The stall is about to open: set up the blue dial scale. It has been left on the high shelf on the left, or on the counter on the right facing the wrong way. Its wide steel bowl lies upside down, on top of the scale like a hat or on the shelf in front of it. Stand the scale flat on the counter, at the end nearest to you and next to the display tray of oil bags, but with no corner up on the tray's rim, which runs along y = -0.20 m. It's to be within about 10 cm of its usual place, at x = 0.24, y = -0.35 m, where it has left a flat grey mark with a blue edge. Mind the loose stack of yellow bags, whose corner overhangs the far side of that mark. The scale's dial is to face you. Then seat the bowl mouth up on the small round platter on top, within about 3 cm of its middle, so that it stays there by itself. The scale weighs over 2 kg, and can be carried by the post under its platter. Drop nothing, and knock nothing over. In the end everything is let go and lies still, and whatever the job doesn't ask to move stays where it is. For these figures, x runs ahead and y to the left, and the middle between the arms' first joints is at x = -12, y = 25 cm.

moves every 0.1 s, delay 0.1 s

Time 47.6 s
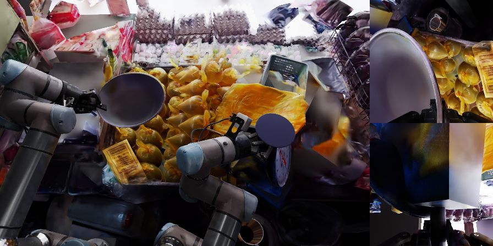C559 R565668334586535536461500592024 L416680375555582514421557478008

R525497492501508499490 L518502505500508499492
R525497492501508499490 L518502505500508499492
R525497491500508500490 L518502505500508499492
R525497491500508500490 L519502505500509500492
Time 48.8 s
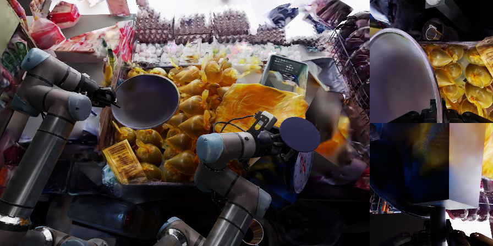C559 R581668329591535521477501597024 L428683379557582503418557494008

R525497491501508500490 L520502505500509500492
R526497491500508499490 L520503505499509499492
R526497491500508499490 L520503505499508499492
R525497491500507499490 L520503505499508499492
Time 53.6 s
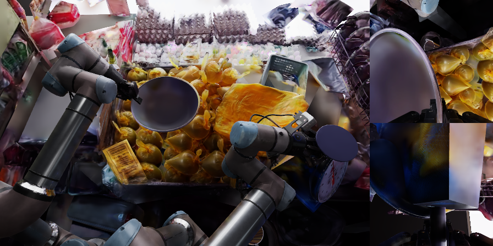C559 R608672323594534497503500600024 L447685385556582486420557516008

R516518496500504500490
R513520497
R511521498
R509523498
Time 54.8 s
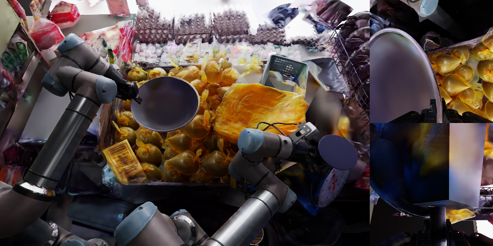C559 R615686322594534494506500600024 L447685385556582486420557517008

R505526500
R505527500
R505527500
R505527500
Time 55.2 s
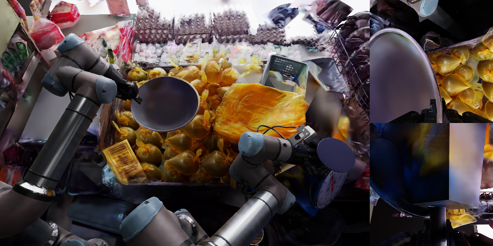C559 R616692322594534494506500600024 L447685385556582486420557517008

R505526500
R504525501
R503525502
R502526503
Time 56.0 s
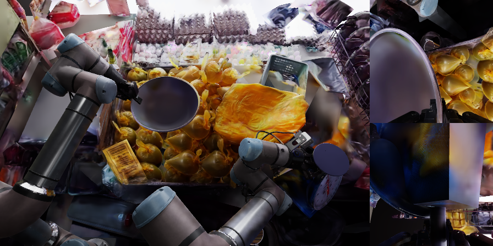C559 R618705323594534494507500600024 L447685385556582486420557517008

R500526505
R499525506
R497525508
R496524509
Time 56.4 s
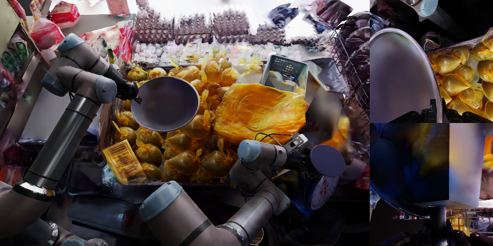C559 R619710324594534494507500600024 L447685385556582486420557517008

R495524510
R495524510
R495524510
R495524510
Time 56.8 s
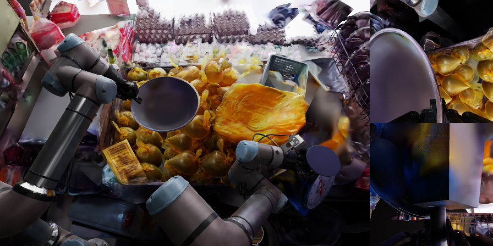C559 R618716327594534494506500600024 L447685385556582486420557517008

R495523510
R494523510
R494522510
R494521509
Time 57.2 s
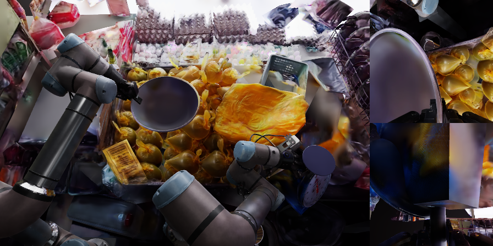C559 R617721329594534494506500600024 L447685385556582486420557517008

R494520509
R495518508
R495517507
R496515507
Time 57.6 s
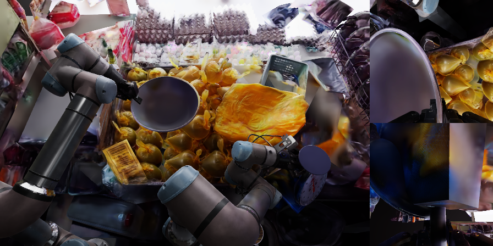C559 R616725331594534494506500600024 L447685385556582486420557517008

R496514506
R496513505
R497512504
R497511503
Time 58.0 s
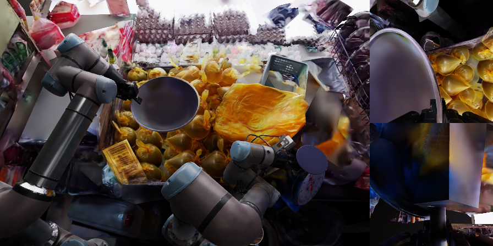C559 R615727332594534494506500600024 L447685385556582486420557517008

R497511502
R497510502
R498509502
R498508502
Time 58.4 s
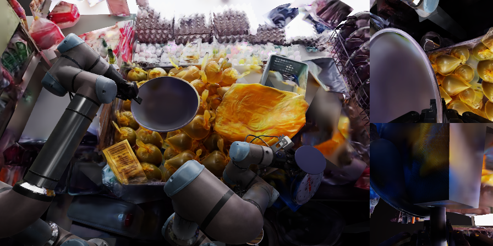C559 R615730333594534494506500600024 L447685385556582486420557517008

R498507502
R498507501
R498506501
R498506501
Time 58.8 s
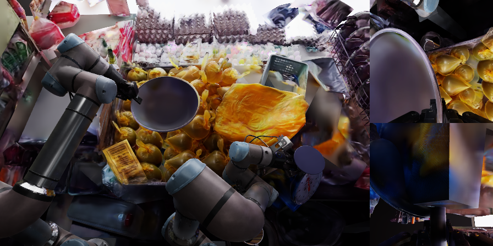C559 R614731333594534494506500600024 L447685385556582486420557517008

R498506501
R498506501
R498506501
R498506501
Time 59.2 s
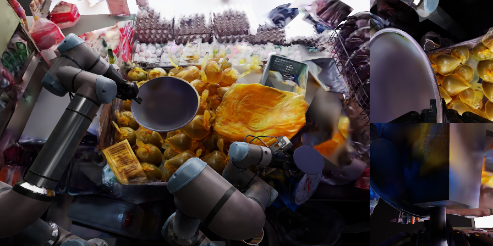C559 R614732334594534494506500600024 L447685385556582486420557517008

R498506500
R498506500
R498506500
R498506501
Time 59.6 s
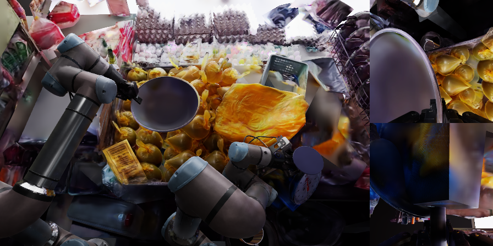C559 R614733334594534494506500600024 L447685385556582486420557517008

R498505501
R498504500
R499503500
R499503500
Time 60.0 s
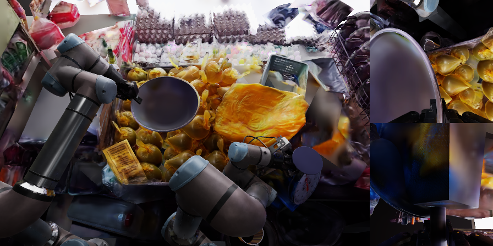C559 R614734334594534494506500600024 L447685385556582486420557517008

R499502500
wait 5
R500501500
R500503500
R500503500500500500525
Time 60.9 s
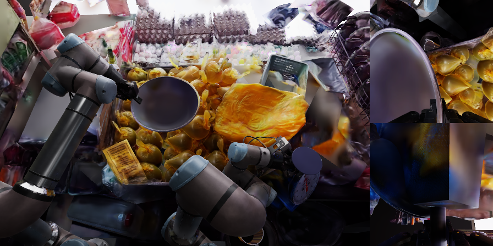C559 R614734334594534494506500600024 L447685385556582486420557517008

R500503500500500500525
R500501500500500500525
R500500500500500500525
R500501500500500500523
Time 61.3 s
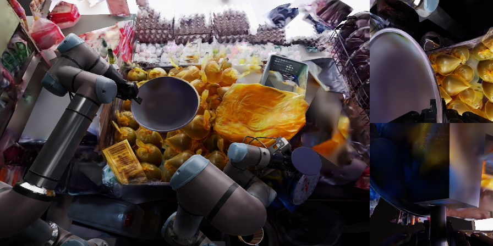C559 R614735334594534494507500600042 L447685385556582486420557517008

R500502501499500501507
hold
hold
hold
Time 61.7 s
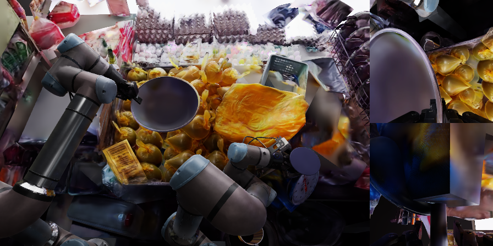C559 R614735334594534494507500600049 L447685385556582486420557517008

hold
hold
hold
hold
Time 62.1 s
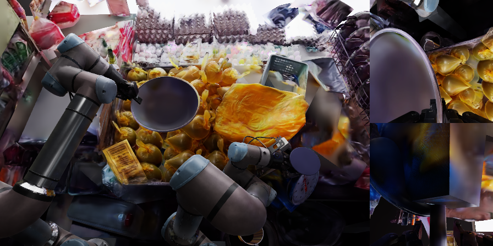C559 R614735334594535494507501600049 L447685385556582486420557517008

R494497499501497499500
R489495499501494499500
R485494499501492500500
R482493499500490500500
R483493499500490500500
R483493499500491500500
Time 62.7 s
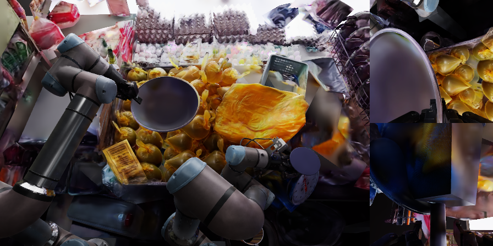C559 R611734334594534499501500600049 L447685385556582486420557517008

R486494498500486500500
R489495496500481500500
R493496494500476500500
R496497493500473499500
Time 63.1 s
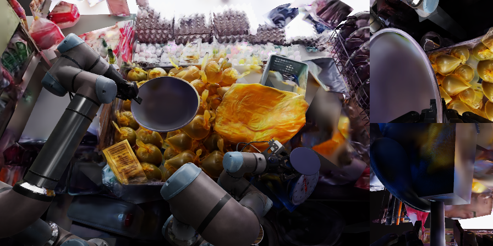C559 R607733334593535510490500599049 L447685385556582486420557517008

R498497493500471499500
R499497493500471499500
R499497495500477499500
R499497495500478499500
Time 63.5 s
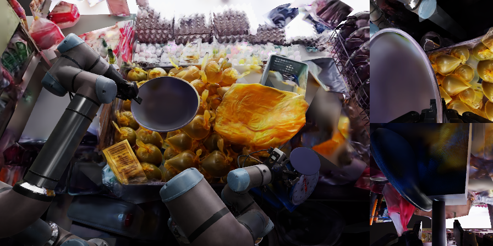C559 R607732332588535533464500593049 L447685385556582486420557517008

R499498495500479499500
R499498495500481499500
R499498495500481500500
R499499495500482500500
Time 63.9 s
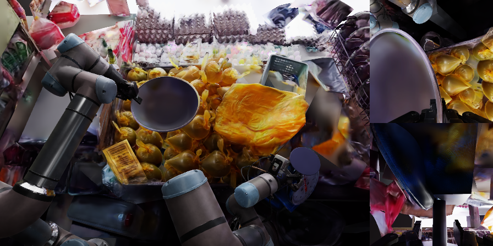C559 R607732331581534548449500586049 L447685385556582486420557517008

R499499495500483500500
R499499495501485500500
R499499496501486500500
R499499496501486500500
